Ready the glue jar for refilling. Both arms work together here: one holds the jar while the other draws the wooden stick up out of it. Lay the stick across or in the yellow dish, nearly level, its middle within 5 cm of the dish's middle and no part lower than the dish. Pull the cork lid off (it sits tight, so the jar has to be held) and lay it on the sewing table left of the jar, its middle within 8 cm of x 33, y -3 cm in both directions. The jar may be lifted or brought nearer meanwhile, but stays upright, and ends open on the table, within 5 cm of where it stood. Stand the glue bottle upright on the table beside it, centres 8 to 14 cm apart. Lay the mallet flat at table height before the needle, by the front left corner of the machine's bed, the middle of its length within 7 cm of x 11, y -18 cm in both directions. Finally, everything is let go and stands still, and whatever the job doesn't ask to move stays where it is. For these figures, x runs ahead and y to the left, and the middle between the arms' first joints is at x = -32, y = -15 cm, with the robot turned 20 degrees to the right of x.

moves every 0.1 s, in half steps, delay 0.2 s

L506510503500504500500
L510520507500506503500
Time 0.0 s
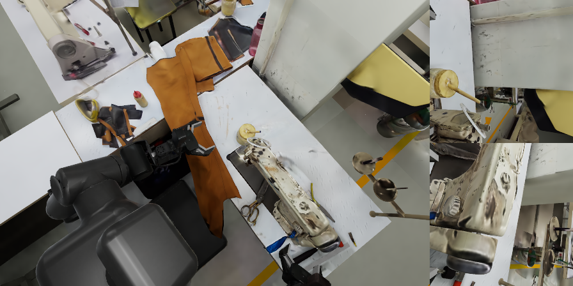C574 R575702211548560564580501439107e481691143 L496697320586524545546499411107e374683253

L518538516500512503500e493506566
L527552518499518504500e496508583
L535576524500526508500
L544584527501530507500
L544590532500528508500
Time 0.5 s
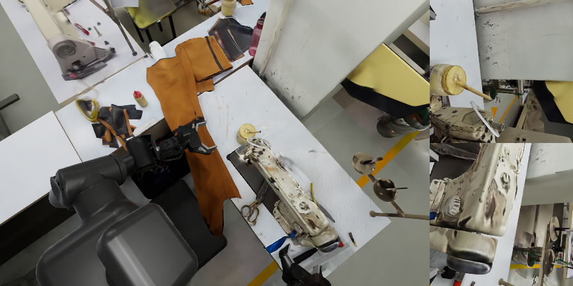C574 R575702211548560564580501439107e481691143 L501706322590527534536499407107e375684264

L545590531500528508500
L540574528500524506500
L533560524500520506500
L523540514500514503500
L516524510500508503500
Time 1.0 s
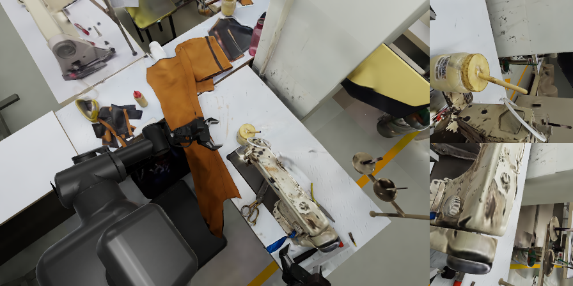C574 R575702211548560564580501439107e481691143 L510726328594532513513500401107e385689281

L507512504
L504502501
hold
hold
hold
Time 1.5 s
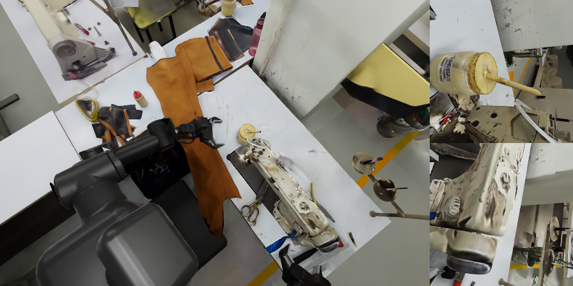C574 R575702211548560564580501439107e481691143 L513732330594534506507500400107e390691286

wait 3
L513506501
L527510501
L551516503
L566522504
L575524504
L575522504
L575522504
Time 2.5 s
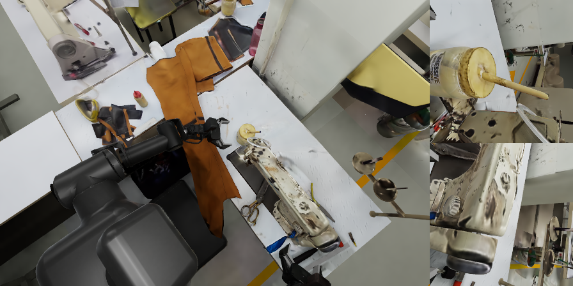C574 R575702211548560564580501439107e481691143 L524737331593535506506500400107e400694288

L574522506
L555516504
L538510501
L518504501500500500460
L508500500499500499460e503496514
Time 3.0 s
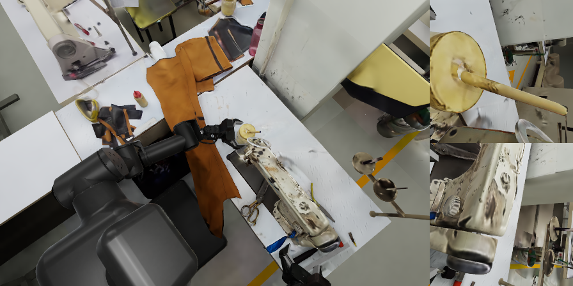C574 R575702211548560564580501439107e481691143 L539742332594535506506500400107e416696290

L503500500500500500460e499496513
L500502500501500501460
L500502500500500500460
L500502500500500500460
hold
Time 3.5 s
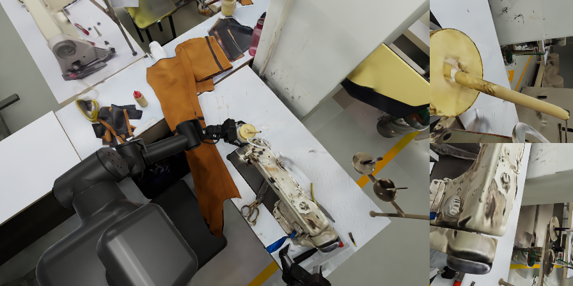C574 R575702211548560564580501439107e480691143 L541742332594534505506500400085e418696291

hold
R487502504501498499500 L493490507
R476506510504496499500 L489478514
R451514518507492499500 L470456524
R434520527511488497500 L459436527
R410530537514486497500e405450462 L438450509501504496490
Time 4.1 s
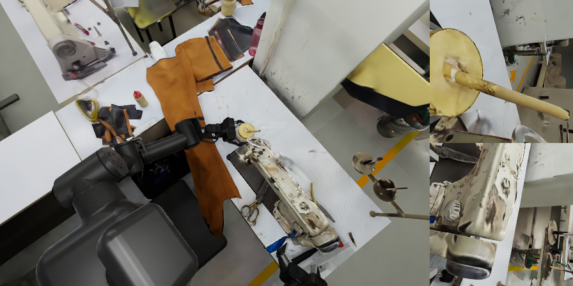C574 R572702212547558566581501441107e475689143 L539741334593536505506499400085e414695292

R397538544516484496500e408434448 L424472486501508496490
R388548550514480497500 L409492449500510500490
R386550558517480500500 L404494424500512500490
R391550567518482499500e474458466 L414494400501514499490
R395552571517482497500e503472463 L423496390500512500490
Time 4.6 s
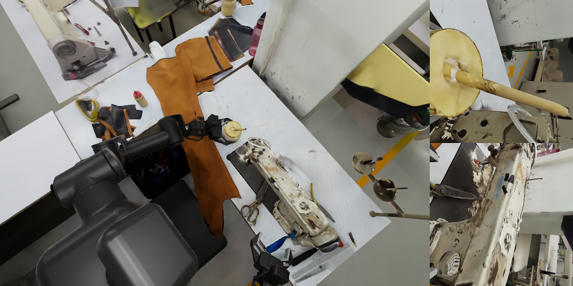C574 R552707223541546579588502453107e456679136 L524733332594535502502500400085e399692292

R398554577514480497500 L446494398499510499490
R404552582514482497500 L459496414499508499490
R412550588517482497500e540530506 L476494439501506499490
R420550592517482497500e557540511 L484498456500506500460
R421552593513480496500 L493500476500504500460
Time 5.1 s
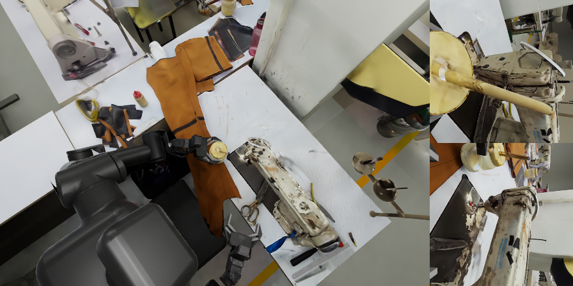C574 R526720243529529591595503468107e454676134 L506733307594535493492500400080e379685283

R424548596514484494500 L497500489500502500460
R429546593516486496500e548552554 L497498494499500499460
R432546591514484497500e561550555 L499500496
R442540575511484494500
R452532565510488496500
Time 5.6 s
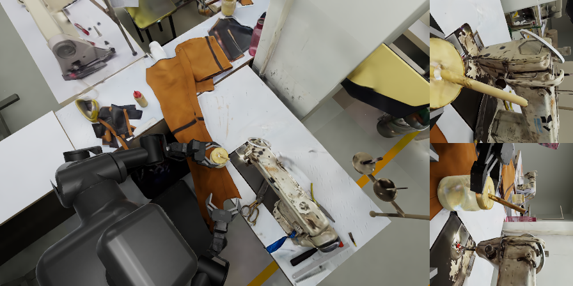C574 R507732266517515597598502482107e465687143 L505732303594534491491500400076e377684281

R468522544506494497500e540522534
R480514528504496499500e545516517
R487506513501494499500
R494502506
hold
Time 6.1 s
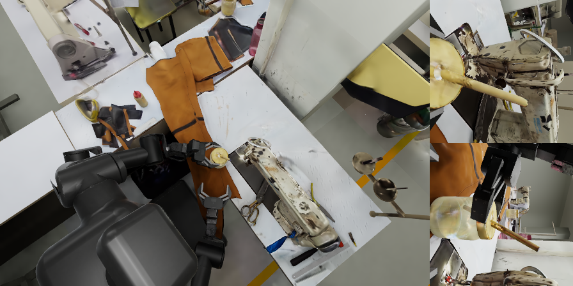C574 R498738278511509599599500489107e474694152 L505732303594534491491500400076e377684281

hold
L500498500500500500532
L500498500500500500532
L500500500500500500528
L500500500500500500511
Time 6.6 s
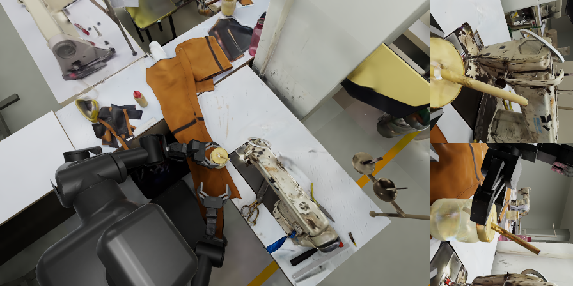C574 R497738279510509599600500490107e475694153 L505732303594534491491500400087e377684281

hold
hold
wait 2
L501510499
L503520500
L507536499
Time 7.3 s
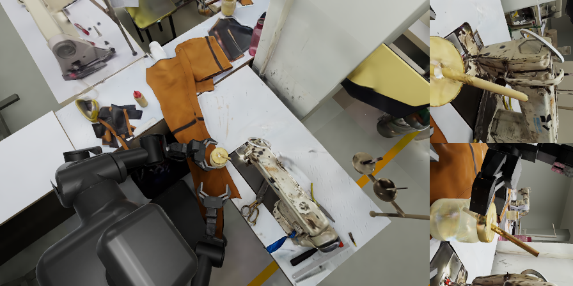C574 R497738279510509599600500490107e475694153 L505733302594534491491500400107e377685281

L508546500
L507540499
L506528500
L506512500501500501460
L504502501501500501460
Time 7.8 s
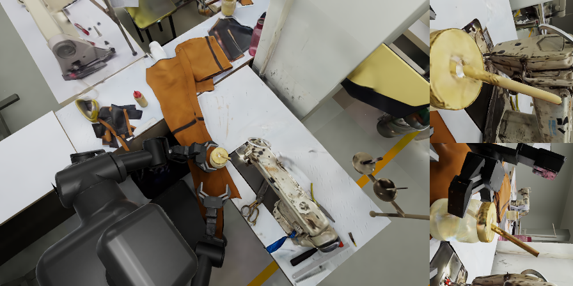C574 R497738279510509599600500490107e475694153 L506742302594534491491500400107e381687280

L503496503501500499460
L501498501501500499460
L501498501501500499460
L501498501500500500460
L500488503
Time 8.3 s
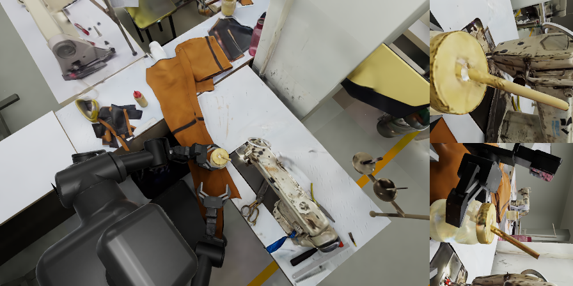C574 R497738279510509599600500490107e475694153 L506743302593535491491500400084e382688280

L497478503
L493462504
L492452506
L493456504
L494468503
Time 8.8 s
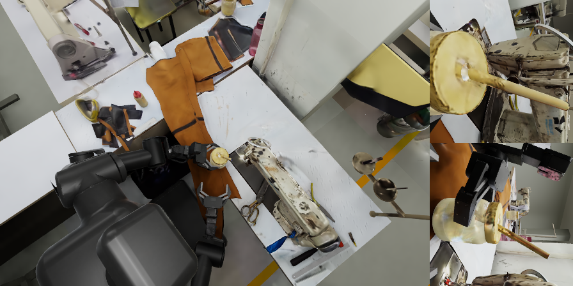C574 R497738279510509599600500490107e475694153 L506738302593535491491499400084e380686280

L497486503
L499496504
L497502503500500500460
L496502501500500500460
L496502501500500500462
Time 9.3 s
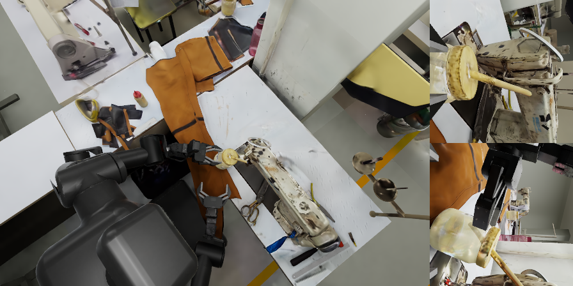C574 R497738279510509599600500490107e475694153 L505732302594534491491500400049e377684281

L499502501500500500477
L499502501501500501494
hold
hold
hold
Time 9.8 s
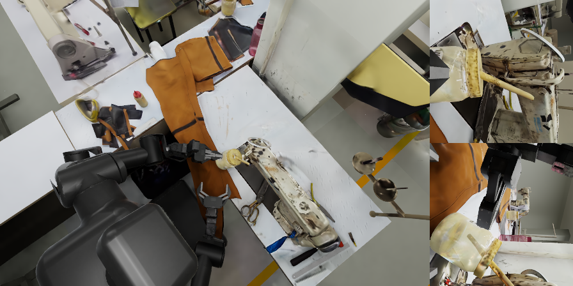C574 R497738279510509599600500490107e475694153 L505733302593534491491500400000e377684281

hold
L492502500
L483504500
L480508500
L477512500
L477512500
L477514500
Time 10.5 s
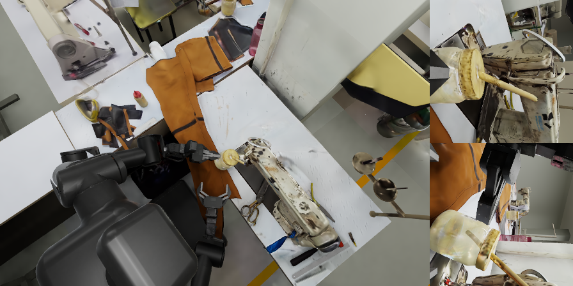C574 R497738279510509599600500490107e475694153 L502733302594534491491501400000e375683281

L480514500
L477514500
L477514500
L477516500
L477514500
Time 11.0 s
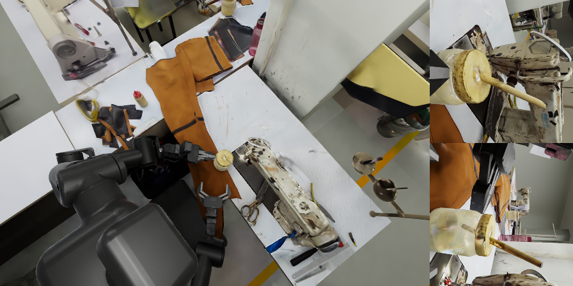C574 R497738279510509599600500490107e475694153 L497736302594534491491501400000e373681280

L473514499
L466496500499500501540
L458482500499500501540
L463456500500502500540
L467442499500502500540
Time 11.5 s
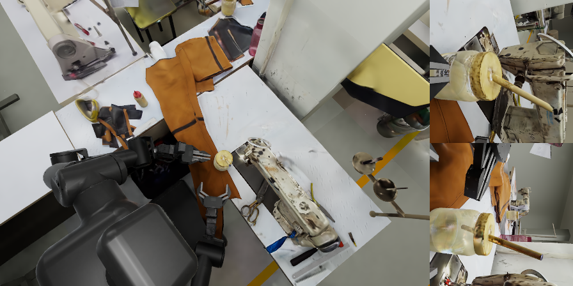C574 R497738279510509599600500490107e475694153 L490737303594534491491500400018e369678279

L479450499500500500540
L484468499500500500540
L492486500500500500539
L497496500500500500526
L500500500500500500513
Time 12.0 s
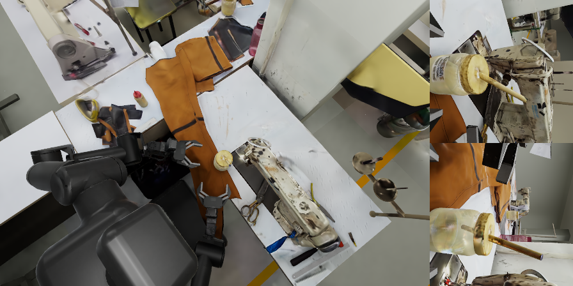C574 R497738279510509599600500490107e475694153 L484726303594534491490500400087e362670279

hold
hold
hold
R509506511497500500500
R518512521
R533518541493500501500
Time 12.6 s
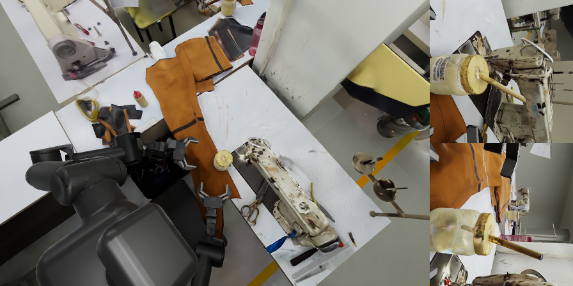C574 R497738279510509599600500490107e475694153 L484726303594534491490500400107e361670279

R544528555487500501500e552516541
R543520571492502500500e559518554
R526518576494498497500
R511514579
R509510576
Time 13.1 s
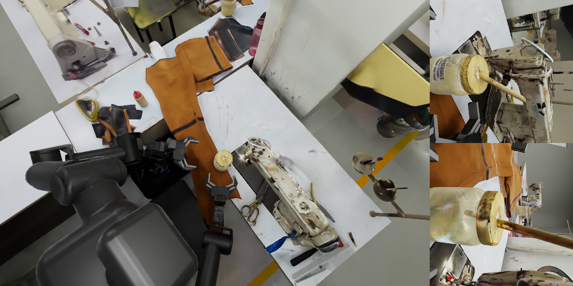C574 R506745291510517598599500489107e484697163 L484726303594534491490500400107e361670279

R504506558e538502555
R503504540e542500537
R499504518500496497460
R499500507501498499460
R497498503500500500460
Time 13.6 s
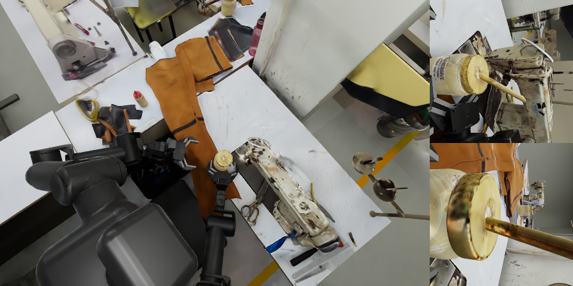C574 R508747305510518598599500489107e491699176 L484726303594534491490500400107e361670279

R499500501500500500460e514498500
R499500501500500500460e514498500
R497500500500498500460
R499498501
hold
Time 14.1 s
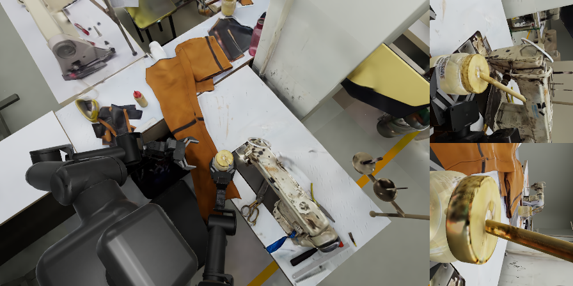C574 R508747306510517598600500490087e493698177 L484726303594534491490500400107e361670279

hold
hold
hold
hold
L507494496503504500460
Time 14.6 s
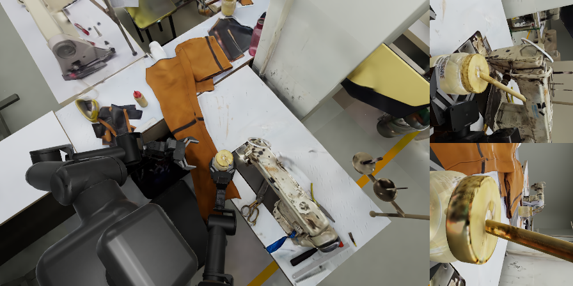C574 R508747306510518598600500490087e493698177 L484726303594534491490500400107e361670279

L513490493506506497460
L525480489511512494460
L534474483516518493464
L547462479524524490478
L555456476528528489488
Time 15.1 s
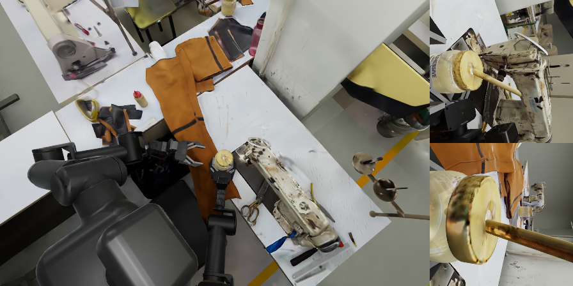C574 R508747306509518598600500490087e493698177 L486724302594533489486505401067e362670281

L557454474527530487500
L555456476524528487500
L558470476521520490500
L564482476517516491500
L562498474507510496500
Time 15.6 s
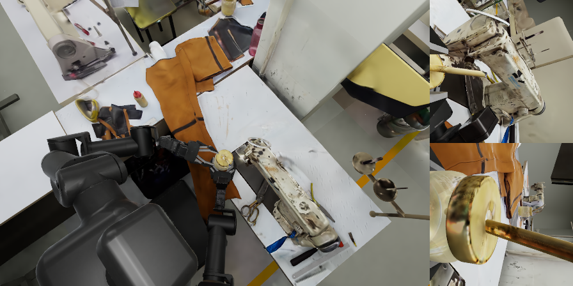C574 R508747306509518598600500490087e493698177 L499714296592529473465529411045e369674291

L558508479
L541510482
L528506489
L514504494500502500460
L506502494500502500460
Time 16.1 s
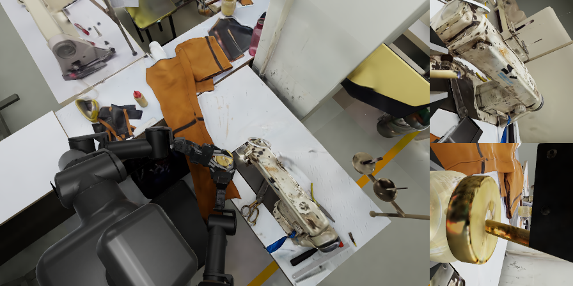C574 R508747306509518598600500490087e493698177 L513714291591528469460537416045e380682294

L501502496500500500468
L500502497500500500487
L500502497500500500491
L500502497500500500491
L499492499494500500491
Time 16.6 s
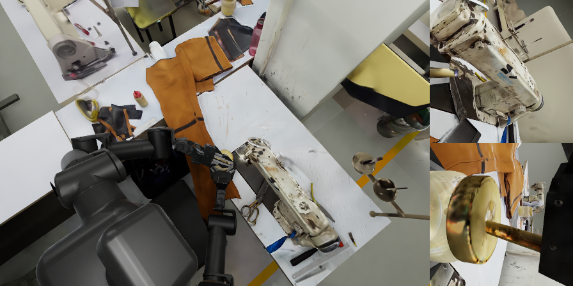C574 R508747306509518598600500490087e493698177 L514714291591528469460537416011e382683294

L499484501489498500491
L499468504482498499491
L497456506477498497491
L499434510473498493491
L497416511470500490491
L497414514476500490491
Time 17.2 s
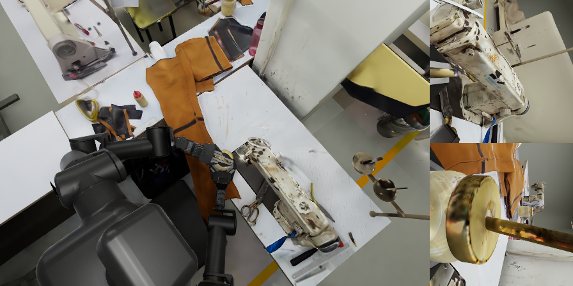C574 R508747306509518598600500490087e493698177 L514707291592521466461524411011e381683293

L497418514484500493491
L496440510490500496491
L497460508494500497491
L499484504
L499494501
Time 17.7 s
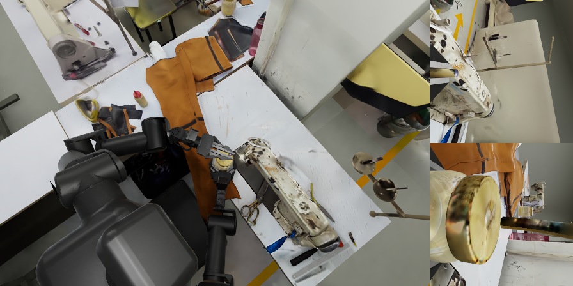C574 R508747306509518598600500490087e493698177 L514688293592509463462510408011e379682294

hold
hold
L487502510500496503491
L475506520499494507491
L451514535499490516491
L434520550500484520491
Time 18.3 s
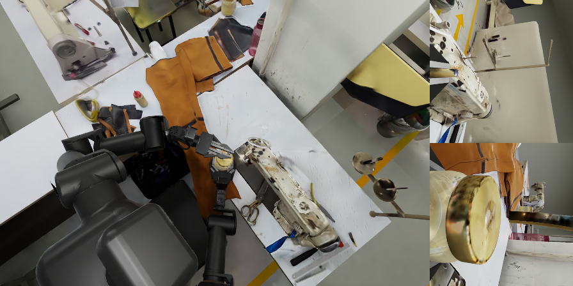C574 R508747306509518598600500490087e493698177 L512687295593510464463508407011e377680293

L411526564500480525491
L397532572497476531491
L390532579497476534491
L387532579496474533491
L386532581499474533491
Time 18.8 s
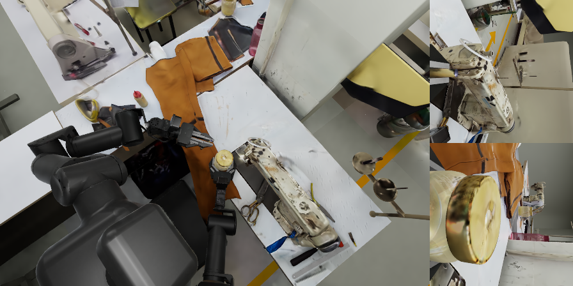C574 R508747306509518598600500490087e493698177 L492693309593529479478499402011e362667288

L384532579499474533491
L386528578499474533491
L384528574497474531491
L383528572497476531491
L378530571497474534491
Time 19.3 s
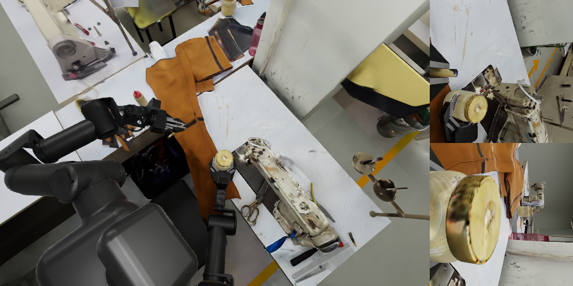C574 R508747306509518598600500490087e493698177 L463702329583555498502493400011e352655278

L377528567499474533491
L377526564497474531491
L374528561496474533491
L374526558497476531491
L373526554497476531491
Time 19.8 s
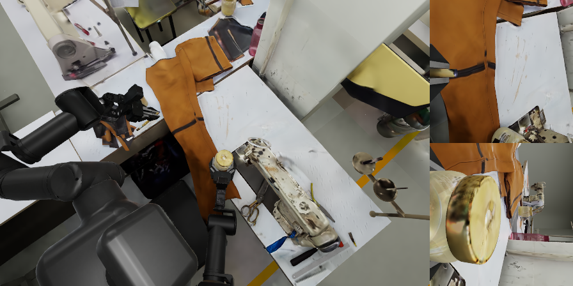C574 R508747306509518598600500490087e493698177 L432710346563577512526494404011e349647275

L371528553496476533491
L371526550497476531491
L370524545497476531491
L369526541497476531491
L370524540497476531491
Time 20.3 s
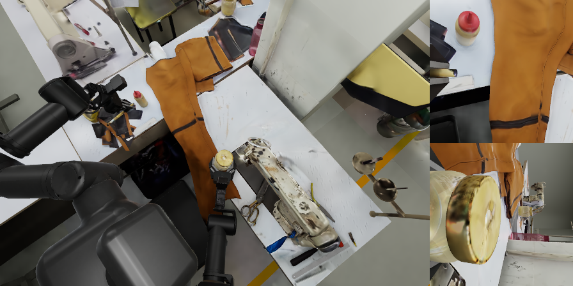C574 R508747306509518598600500490087e493698177 L399717359535591520547501412011e348641277

L367524534496476533491e501478530
L366524533497476531491e503482534
L366524530497478531491
L369526527496478530491
L390522523496480524491
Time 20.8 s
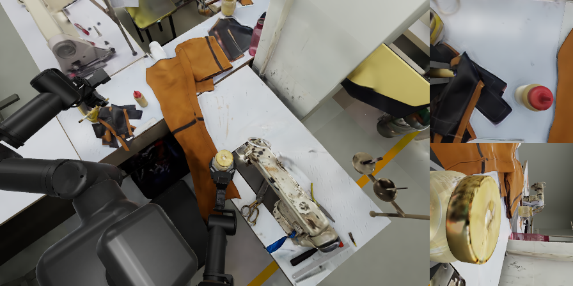C574 R508747306509518598600500490087e493698177 L365723368504598522563515424011e348637284

L408518519496484521491
L439512513499490516491
L460508509499492510491
L482506504
L496502504
